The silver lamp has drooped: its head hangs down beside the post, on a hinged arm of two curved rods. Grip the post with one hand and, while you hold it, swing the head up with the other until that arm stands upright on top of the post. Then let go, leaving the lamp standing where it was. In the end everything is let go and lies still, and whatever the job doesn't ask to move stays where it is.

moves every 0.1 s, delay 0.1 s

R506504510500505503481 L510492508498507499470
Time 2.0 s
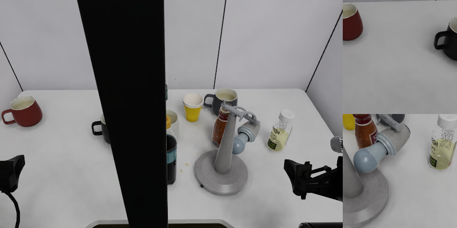C542 R568599327491550586600504509100 L417597326497546589600501503100

R511507519499510505481 L520485516497515498470
R516510527500514507490 L530479522497520497483
R519511529500516506500 L535476525498522496500
R516507523500513504500 L528480519499516497500
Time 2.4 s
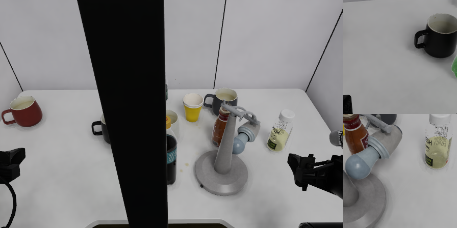C542 R570602332495551586599510499081 L422593331510550586599500488070

R516507521501512504500 L529482518499515496500
R516509522501512504500 L533482518499515496500
R516509520501511504500 L532483517500515496500
R516509520502511503500 L535483517500515496500
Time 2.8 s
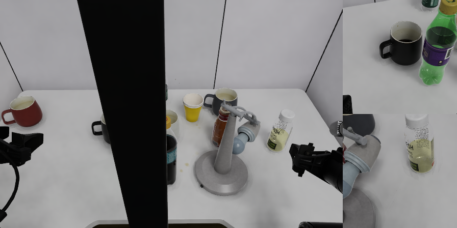C542 R575605339504551586597517485081 L431589336527552581596496471070

R517510521502511503500 L539483516500516495500
R515510521502510503500 L538483516500514495500
R515511521503510503500 L541484514500515495500
R516512520504510504500 L543484513500515495500
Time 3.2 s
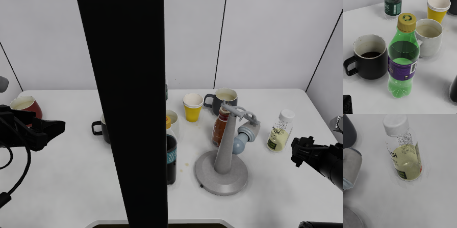C542 R579609345512551585594522474081 L442585341542552575589492456070

R516513521504510504500 L545485513500515494500
R513513520504508504500 L546486511500514494500
R511512519504506504500 L547487510500513493500
R509511518504505504500 L547487508500513493500
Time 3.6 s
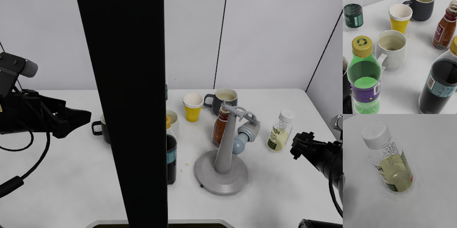C542 R583613351519549585589528464081 L456582345556550566580488441070

R505512518504503506500 L548488507500511492500
R502512517505502507500 L548488506500511492500
R500512516505501508500 L548489505500511492500
R498511516504500509500 L548490504500510492500
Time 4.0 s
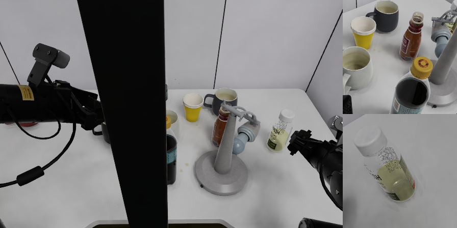C542 R584618356519547586586534462081 L471580347567547557571483431070

R495511515504498510500 L549492502500510492500
R493511514503497511500 L549492502500509492500
R491511513502495510500 L548494502500507492500
R488511512502493510500 L548495501500506491500
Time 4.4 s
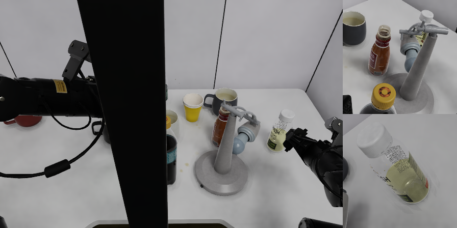C542 R583621360515546587581545462081 L486579348576543549561478424070

R486511511501492511500 L548496500500506491500
R483510509500491511500 L548498499500505491500
R483510508500492511500 L548499499501504492500
R484509507500493511500 L547501499501502492500
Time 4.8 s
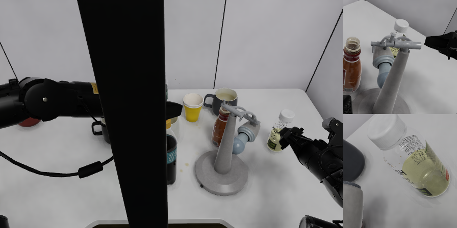C542 R580624364504546589577555468081 L501581348582538543554473421070

R484509506499493511500 L546504500501500492500
R485508505499493511500 L545507500500499492500
R485508505498493511500 L544509500501498493500
R485506505499493511500 L541513501502496494500
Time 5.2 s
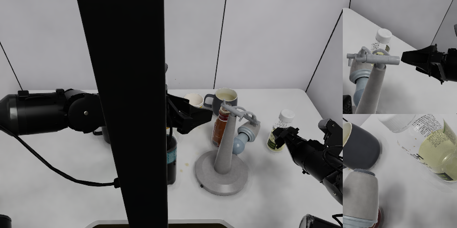C542 R576627366493547588572564472081 L516585348585533541551470420070

R486504505499493511500 L539517502503493495500
R487502505499494510500 L536521504503491496500
R487502505499493510500 L530527505504488498500
R488502505499493511500 L525531506505487500500
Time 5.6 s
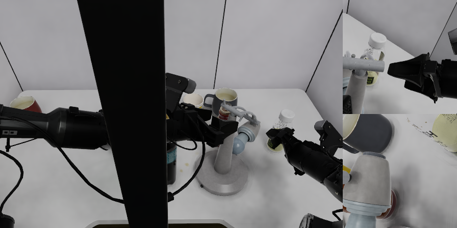C542 R571629367482548586565571474081 L528592348583529547555469422070

R489501505499494511500 L520531506506487501500
R488501504498493512500 L513534507508485504500
R488500504498492513500 L507535507509484505500
R490500503499493510500 L503525505508487504500
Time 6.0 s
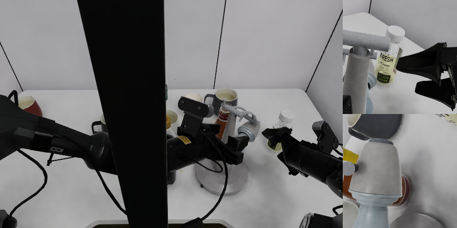C542 R568630368472547583557578475081 L534605349574529560566477429070

R490500502499493510500 L497522505507487505500
R492499502499494509500 L495519504507488505500
R493499502498494510500 L494519503507489506500
R494499501499495507500 L496514502505492504500
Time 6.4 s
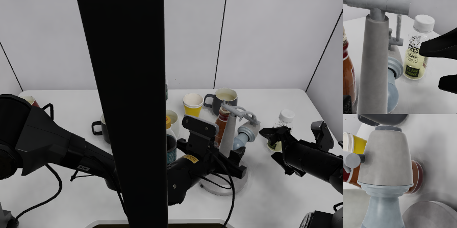C542 R565631368462546580549584476081 L533614351563528572577487437070

R495499500499496506500 L496510502505493504500
R496499500500496505500 L496507501505494503500
R497499501499496505500 L496507501505495503500
R497499501500496505500 L496507500504495503500
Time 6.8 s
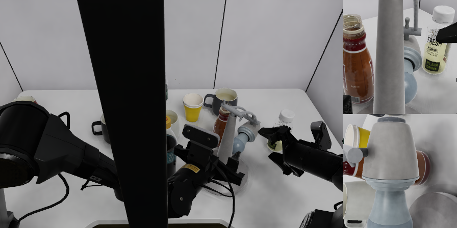C542 R564631368456544578545586476081 L531618352556528578582494443070

R497499501499497505500 L496507500503496503500
R497499500500497505500 L496507500503496503500
R497499500500497504500 L496506500503496503500
R498499500500497503500 L497505499503496502500
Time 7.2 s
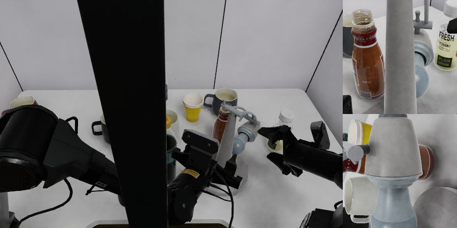C542 R563631368452543576541588476081 L529621352552527581584499446070

R498499501500498502500 L499502499502498501500
hold
L502499499
L502499499
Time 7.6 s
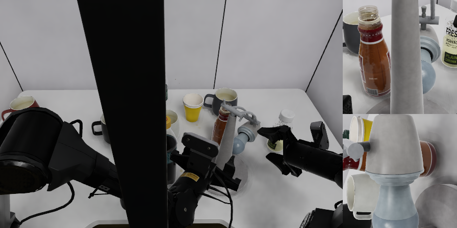C542 R563631368451543576540588476081 L528622352549527583586501448070

L502499499
L501499499
hold
hold
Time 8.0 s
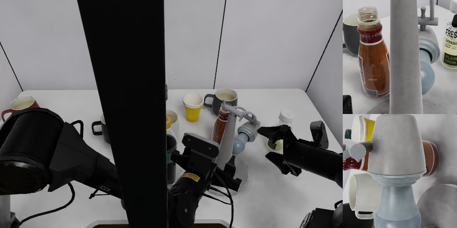C542 R563631368450542576540589477081 L529622352549527583586502448070

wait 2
R496503506 L509501513
R491506513500500501500 L517503525
R489509518 L521504533
R495507515 L514505526
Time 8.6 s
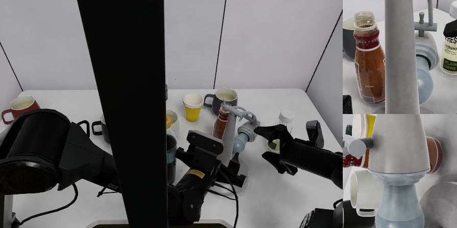C542 R560632370448541574538589477081 L532622356549526583586501449070

R497508515501502499500 L513506522
R495509515 L513507520
R494510515 L514507520
R496506512 L510506515
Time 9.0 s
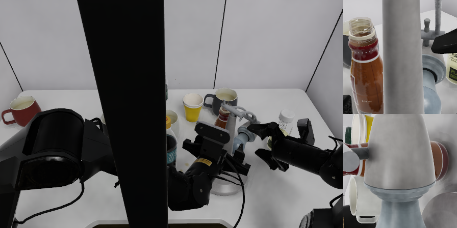C542 R557634375447541575538590478081 L537624364549526583586501449070

R497506511500502500500 L506504511
R497506511 L505503508
R497506510 L504502507
R497503509 L503502506
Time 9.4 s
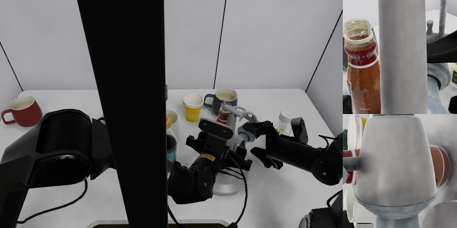C542 R556636378448541575537590477081 L538625367549526583586501449070

R497503508 L502502505
R497503508 L501502503
R498502508 L501502503
R498501507 L501501502500501500460
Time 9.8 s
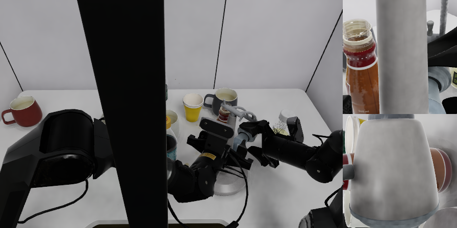C542 R554638380448541575537590477081 L539625368549526583586501449070

R499501506502501500500 L501501502500501500460
R500501503501501500460 L500501502500500500460
R500500502501501499460 L500501501499500500464
R500499502501501499460 L500501501499500500470
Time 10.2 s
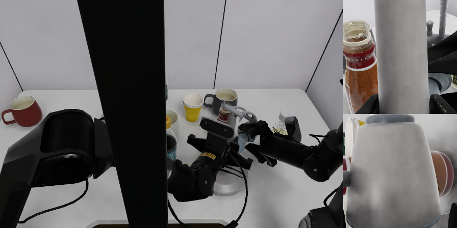C542 R553638382448540575537590477062 L539625368549526583586502448031

R501501501500501499460 L500501500499500500470
R501501501500501499460 L500500500499500500470
R501500501500501499460
hold
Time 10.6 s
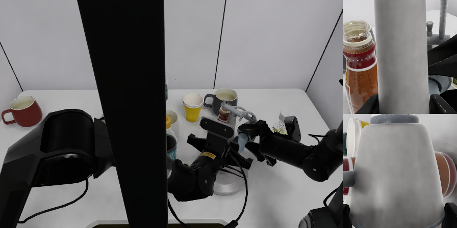C542 R553638382448540576537590478058 L539625369549526583586502449031

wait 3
R506496504504500496490
R510492509507500492490
R517483515512500486490
R522475521518499480490
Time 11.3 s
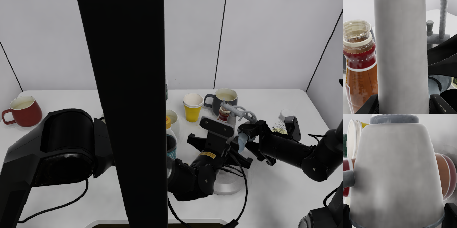C542 R554637383449540576538590479058 L539625369549526583586502449031

R526468523521499477490
R526465522521499476490
R524462520521499476490
R522460518521499476490
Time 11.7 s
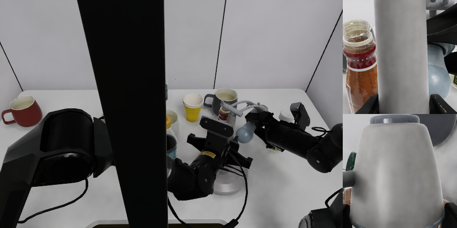C542 R560630389456534583555583495058 L539625369549527583586501449031

R519458516522500476490
R518456514522500476490
R515454512522499475490
R513452510522499475490
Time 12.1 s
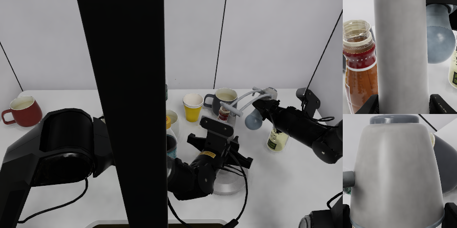C542 R565619394462526589571570510058 L539625369549527583586501448031

R510451507522499475490
R508450505522499475490
R504449502522499475490
R502448500522499475490
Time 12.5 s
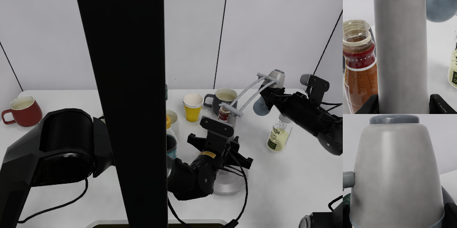C542 R568607396466516593584550522058 L539625369550527583586502448031

R499448498522499475490
R497448496522500475490
R494448494523500474490
R491449492523499474490
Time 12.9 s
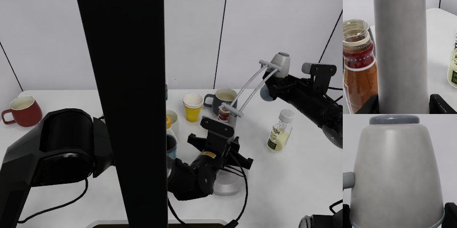C542 R569594396468505595592525530058 L539625368550527582585502448031

R488451489522499475490
R486452487522499475490
R483452484523499474490
R481453482523499474490
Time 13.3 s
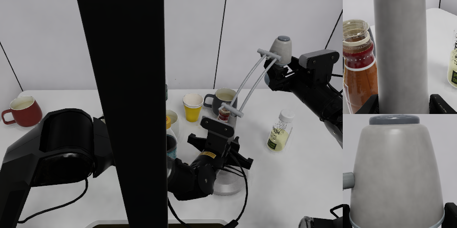C542 R566581393468494594595499532058 L539625368550527582585502448031

R478456480523499474490
R476458478523499474490
R473460476524498474490
R472463475523498474490
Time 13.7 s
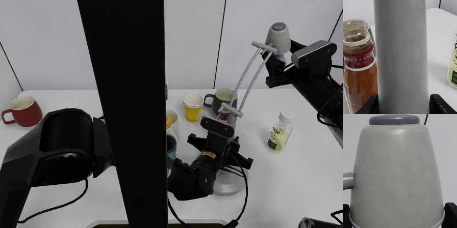C542 R561570388465483592591472530058 L539625369550527583585502448031

R479472480518498480490
R479476480517498482490
R479478480516498483490
R478478479517498483490
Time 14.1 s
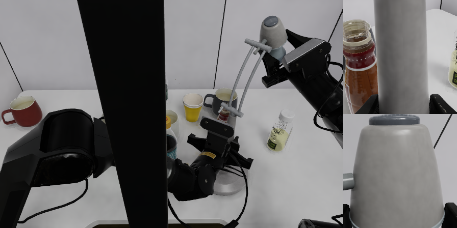C542 R555564384461476589585453525058 L539625369549526583586502448031

R482482482514498486490
R483484483512498487490
R484486484511498488490
R485487485511498488490
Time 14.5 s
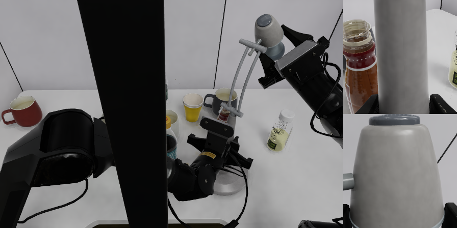C542 R552561381459472587580443520058 L539625369549526583586502449031

R485487485511498489490
R486488486510498490490
R486489486510498490490
R486489486510497490490
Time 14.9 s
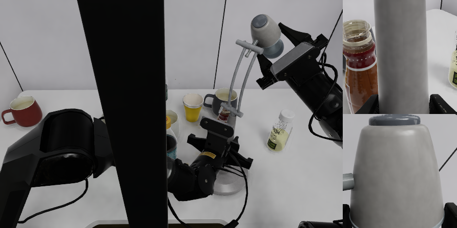C542 R549559378457470585576437517058 L539625369549526583586502449031

R488490488509497491490
R489491489507497493490
R490492490507497493490
R490492490507497494490
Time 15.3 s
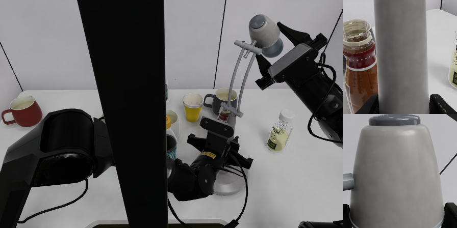C542 R549559378456470585574435515058 L539625369549526583586502449031

R490492490507497494490
R491492490506497494490
R492493492505497495490
R493494493504498497490
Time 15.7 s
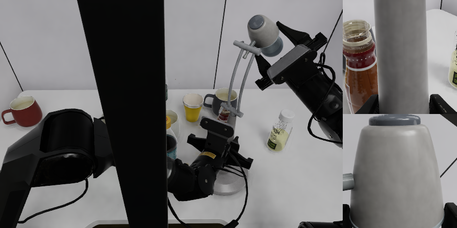C542 R548558377455469584572432514058 L539625369549526583586502449031

R495495495503498499490
R497496497
R499497499
R500498499
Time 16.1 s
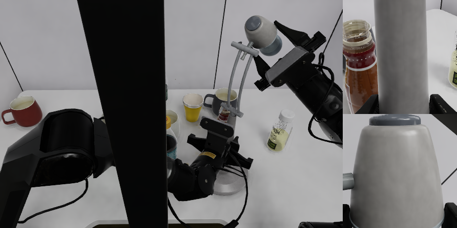C542 R546557375453468582569429513058 L539625369549526583586502449031

R500498500
R500498500
R500498500
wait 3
R500499500500500501524
R500499500500500501524
R500499500500500501520
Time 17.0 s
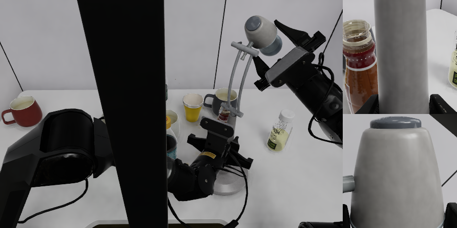C542 R546556375451467581569429512069 L539625369549527583586502448031

R504506504497502500500
R504507505496502500500
R504506505496502500500
R503506504497501500500
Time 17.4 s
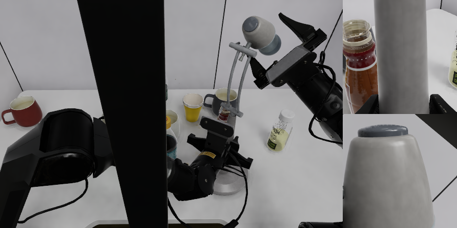C542 R545555374451465580569429512080 L539625369549527583586502448031

R505507500498502500500 L500500500501500500540
R507508496499503500500 L500500500501500500540
R508509491500503501500 L499500500500500500533
R509510489501503501500 L499500500501500500513
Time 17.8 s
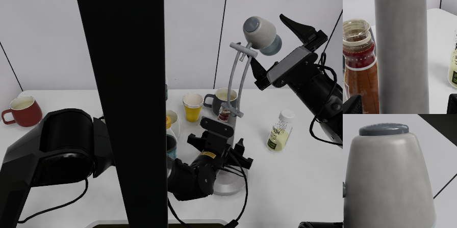C542 R546556373451465580570429512080 L539625369549527583586502448062

R512513485502504502500 L493497490
R513514483502505502500 L488494481
R513513484502505502500 L487491478
R512511488501505502500 L488487479
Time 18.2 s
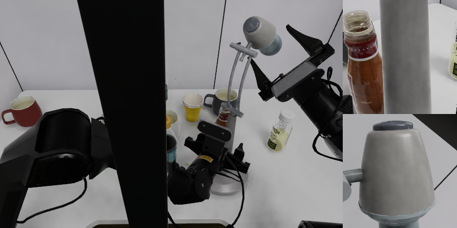C542 R548559368454463580571430509080 L537626365550528582585503448069

R510509491501504502500 L489487482
R509509492501504502500 L490489485
R508508494500503502500 L491490487
R508507496500503502500 L492492489
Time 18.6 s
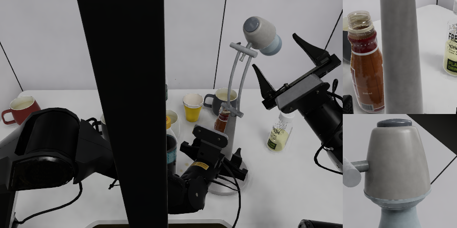C542 R550560364456460580572431506080 L534624360550527582585503447069

R507507497500503501500 L493492491
R506508497500503501500 L494492491
R506508497500503501500 L494492491
R506507497499503501500 L494492491
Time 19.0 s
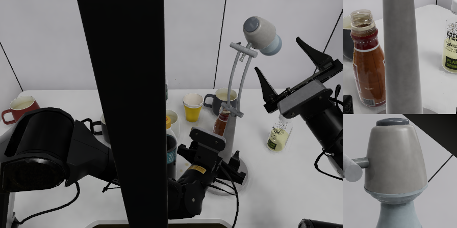C542 R551561362457459580573432504080 L532623357550527582585503447069

R506506498499503501500 L495493494
R506505500499503501500 L496494497
R505506502 L497494498
R505506503 L498494498
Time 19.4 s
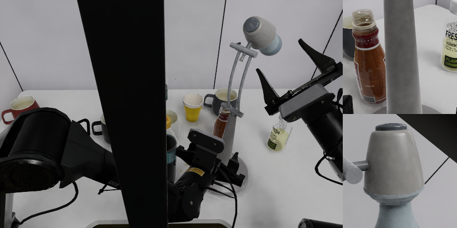C542 R551561360458457580573432503080 L532623356550527582585503447069

R505506503 L498494499
R505506503 L498494499
R504505502 L499495499
R503503502 L499497499
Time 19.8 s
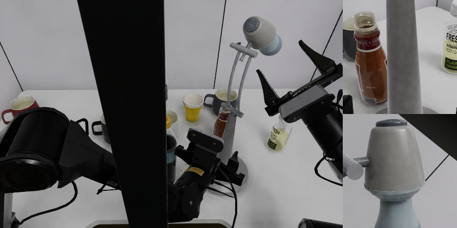C542 R551562360459457580574433502080 L531621355550526583585502448069

R502502502
R502501501
R501502501
hold
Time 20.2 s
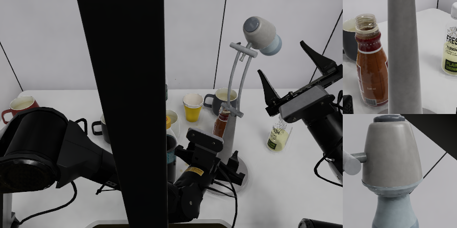C542 R552562361460457581574433501080 L531621355550526583586502448069

hold
hold
hold
hold
